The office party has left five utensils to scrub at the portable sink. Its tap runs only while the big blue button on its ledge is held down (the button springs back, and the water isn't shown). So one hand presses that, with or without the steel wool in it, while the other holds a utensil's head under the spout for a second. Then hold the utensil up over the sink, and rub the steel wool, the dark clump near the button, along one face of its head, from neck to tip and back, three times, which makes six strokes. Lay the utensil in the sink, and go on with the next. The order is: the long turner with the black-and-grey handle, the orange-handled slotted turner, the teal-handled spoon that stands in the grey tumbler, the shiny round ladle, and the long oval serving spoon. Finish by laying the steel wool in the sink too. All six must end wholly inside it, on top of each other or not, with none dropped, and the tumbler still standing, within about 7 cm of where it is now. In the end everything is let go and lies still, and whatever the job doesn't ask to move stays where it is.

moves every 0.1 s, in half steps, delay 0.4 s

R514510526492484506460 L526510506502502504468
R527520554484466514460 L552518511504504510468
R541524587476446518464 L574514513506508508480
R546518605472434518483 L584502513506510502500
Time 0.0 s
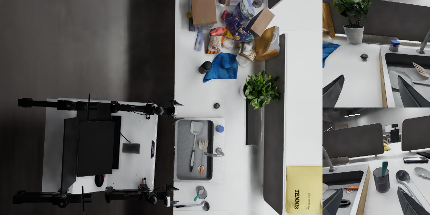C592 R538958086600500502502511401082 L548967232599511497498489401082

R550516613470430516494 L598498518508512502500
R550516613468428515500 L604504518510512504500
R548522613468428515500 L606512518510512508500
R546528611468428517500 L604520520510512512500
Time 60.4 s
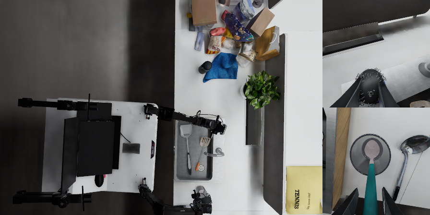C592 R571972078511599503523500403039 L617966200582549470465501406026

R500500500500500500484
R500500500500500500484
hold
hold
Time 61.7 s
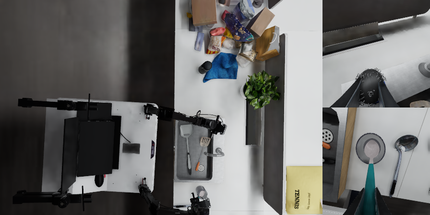C592 R566954076523597505522500403017 L617966200582549470465501406026

R517480590524448478490
R530500607528438476490
R532504603528436472490
R530510593528436472490
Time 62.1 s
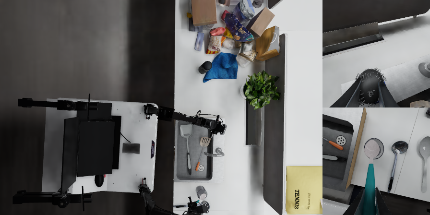C592 R564941082533593516534504406017 L617966200582549470465501406026

R531514587528436470490
R529520580530436472490
R527522576530434470490
R525528578530434470490
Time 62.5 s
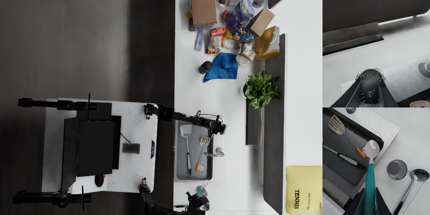C592 R568943097534585541564511424017 L617966200582549470465501406026

R525532582530434470490
R522542596526446474490
R522550604522456478490
R518542596516474484490
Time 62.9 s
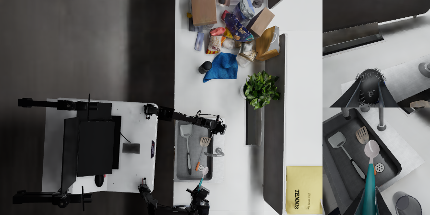C592 R573951112523569568591509460017 L617966200582549470465501406026

R513538578510488492490
R507514542508498496490
R506500518506500498490
R504494502
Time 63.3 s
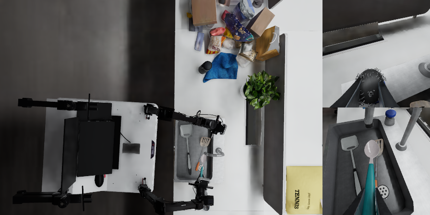C592 R576962129511561579599503484017 L617966200582549470465501406026

R500492500
R500492502
R500492502
R500492502
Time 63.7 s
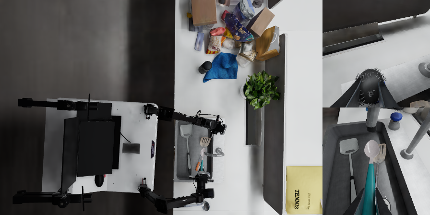C592 R577964133511560579599502484017 L617966200582549470465501406026

R498492502
R498492502
R498494502
R498494504
R498492504
R498494504
R498494504 L500524500
R498494504 L500550500
R498492504 L494568502
R498492502 L488572504
R498494502 L486570504
R498494502 L482584506502500510490
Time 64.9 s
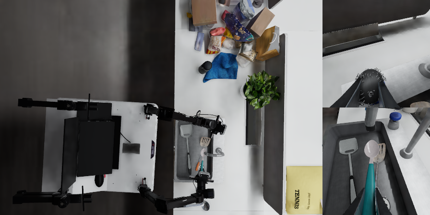C592 R577964133512560579599502484017 L617968200583547470465501406026

R498494504 L480578506502500512490
R498494504 L480574508504500516490
R498494502 L478574508506500520490
R498494502 L478574508506500524490
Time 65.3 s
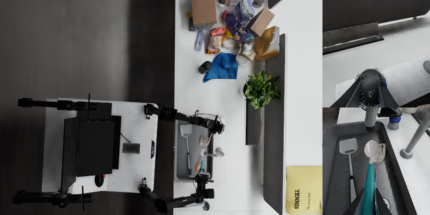C592 R577964133512559580599502484017 L617974200586541469465501406026

R498494502 L476576508506498524490
R498494502 L476576508506498524490
R498494504 L478574510506498524490
R500496502 L478576510508498526490
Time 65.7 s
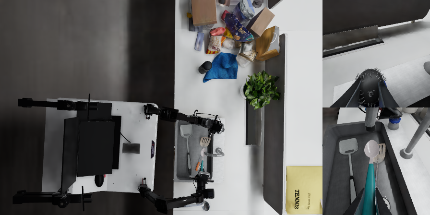C592 R577964133512559580599502484017 L617973199587537468465502406026

L476576508508498526490
L476576508508498526490
L476576510506498526490
L476576510506498526490
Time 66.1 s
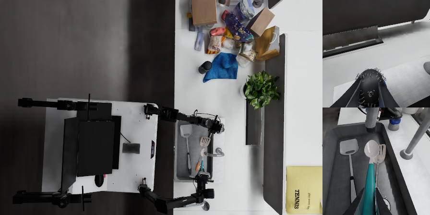C592 R577963133511559580599503484017 L617973199587537468465502406026

L476576508508498526490
L476576508508498526490
L484544506508498526490
L490514504508498526490
R486500522 L480472506508502522490
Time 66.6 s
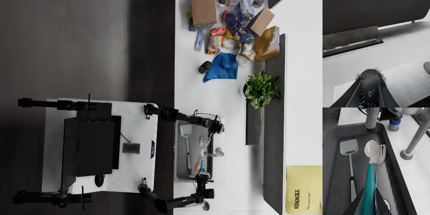C592 R577963133511558580599503484017 L617973199587537468465502406026

R471502544 L470434508506506518490
R455500571 L432454501512530518490
R451500581 L404472492516556516490
R451502585 L384500490520570518490
R453502583498506498490 L378514486522572520490
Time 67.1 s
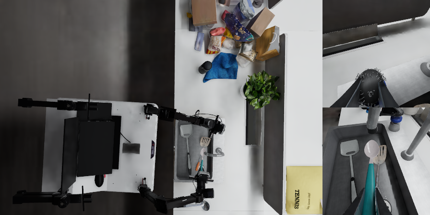C592 R574964137510558581599504485017 L615967200582547468464500407026

R461502571498506498490 L376512486520574518490
R469500560498506498490 L378506486520574516490
R490502530498506498490 L376504488518576516490
R502500508498506496490 L374504488518576518490
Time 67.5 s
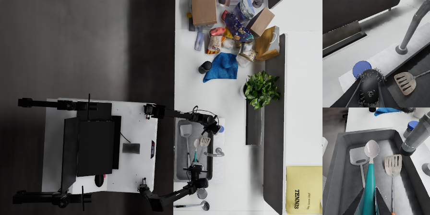C592 R563964153509558581599504487017 L598960198562556446432504427026

R508500496498506496490 L386504490514566518490
R506500496496504496490 L400508492512558516490
R506500498 L436510493506536512490
R506500498 L464508493500516510490
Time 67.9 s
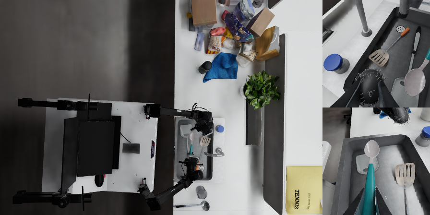C592 R558964161509558581599504486017 L578958196530567432407505464026

R506498498 L484506496498504508490
R504498498 L488506496498502508490
R504500498 L488506496498502508490
R504500498 L490506498498502508490
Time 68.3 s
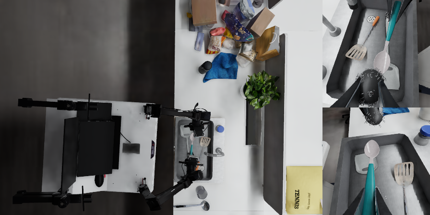C592 R558964161510558581599503486017 L567958196510572431401502487026

R504500498 L490506498498502506490
R504500498 L490506496498502506490
R504500498 L490506496498502508490
R504500498 L490506498498502508490
R504498498 L488506498498502508490
L488506496498502508490
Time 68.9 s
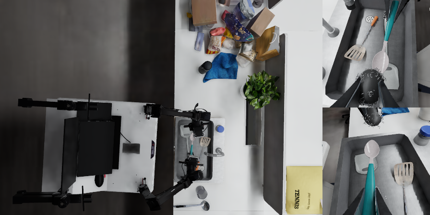C592 R558964161510558581599503486017 L567958196510572431401502488026

L490506496498502508490
L490506498498500508490
L484518472498510514490
L477528444500520520490
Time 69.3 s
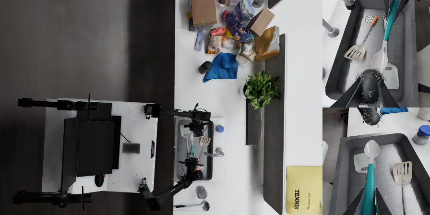C592 R559965161511559580599502485017 L567958196510572431401502488026

L473536428500526526490
L473536430502526526490
L477536454500516520490
L480536474500508514490
L486534488500504510490
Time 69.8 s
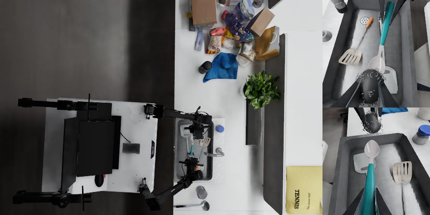C592 R559965161511559580599502484017 L566962186496573432400494500026

L490534490498502510490
L488528496500500510490
L488522502500498512490
R498496504 L492524524502492514490
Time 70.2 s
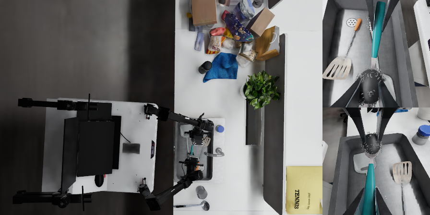C592 R559965161511560580599502484017 L565967181489573433401490505026

R498496504 L493530542504488518490
R500494506 L495526558506484516490
R498494506 L497520564508482512490
R496494506 L495510554508484508490
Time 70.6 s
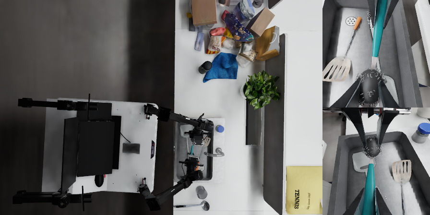C592 R559965160512561579599502484017 L565969181489572431401489505026

R498494506 L495504544506488504490
R498496504 L492510520506496506490
R498496502 L488518502506502508490
R498496502 L484524478506510510490
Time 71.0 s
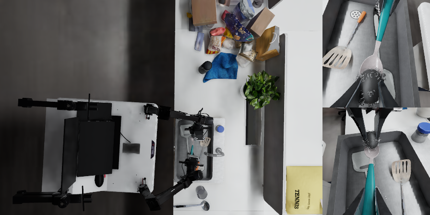C592 R559965160512561579599502484017 L566970190493571430401485494026

R498496502 L483528462506514510490
R498496502 L481518454506516508490
R498496504 L479506452504516504490
R498494506 L479494460500514502490
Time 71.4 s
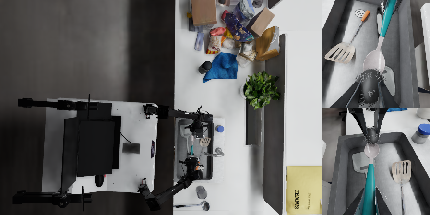C592 R559965161512560579599501484017 L566970190494571430401486494026

R498496506 L482492472500510502490
R498496504 L486504494500504506490
R496496504 L486514504500500512490
R496498504 L490522524500492516490
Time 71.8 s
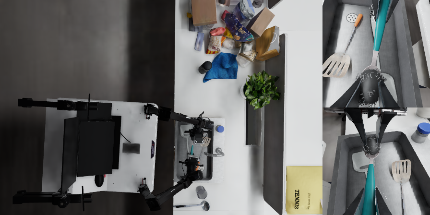C592 R559965160512560579599502483017 L565970181489573432401489504026

R496498504 L491530540502488518490
R496498504 L495526554504484516490
R496498504 L499520566510482512490
R496498504 L497510556510484508490
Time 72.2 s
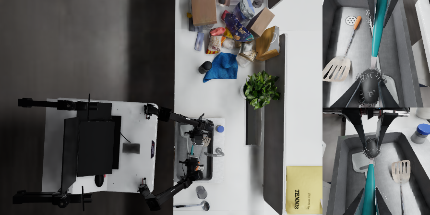C592 R560965160512560579599501483017 L565970182489571431401488503026

R496498504 L493506544508488504490
L488512520508496506490
L488520504508502508490
L484526480508510510490
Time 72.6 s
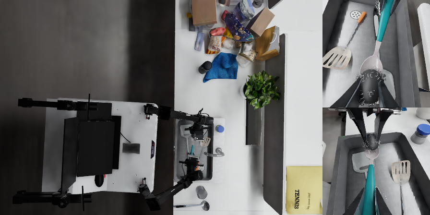C592 R559964161512559580599501484017 L566970190494571430401485494026

L483528464506514510490
L481516454504516508490
L481504452502516504490
R500498504 L479490456498514502490
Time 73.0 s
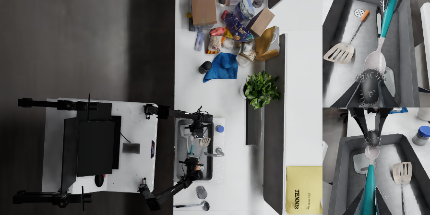C592 R559964161511559580599502485017 L566971190494572430401486494026

L480488470498510502490
L486502494500504506490
L488512504500500510490
L490522524500492516490
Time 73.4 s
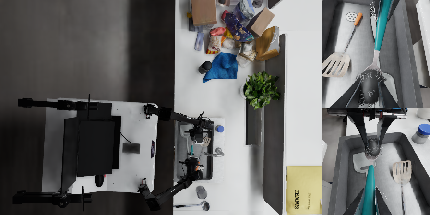C592 R559965160512559580599502484017 L565971181488573432401488505026

L491530540502488518490
L495526554506484516490
L499520564510482510490
L497510556508484508490
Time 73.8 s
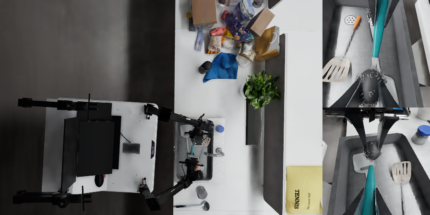C592 R559965161512559580599502484017 L565971182488571431401487503026

L493502542506488506490
R502502496 L488508518506496506490
R502502496 L486516498506502508490
R502502496 L482520476504510510490
